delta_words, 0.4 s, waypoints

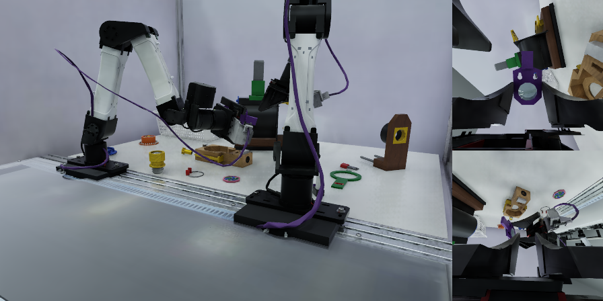R 113 99 952, -36 93 3, -15 -2 -99, 36. L 27 135 1020, 72 11 69, -26 96 11, 64. Camera 284, 0 23 97, 100 0 0

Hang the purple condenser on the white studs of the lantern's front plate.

R right 3 down 20 away 35 tipaway 7 cw 1 tipright 3 close 1 L right 13 down 8 near 21 tipaway 1 cw 6 tipleft 4 close 41
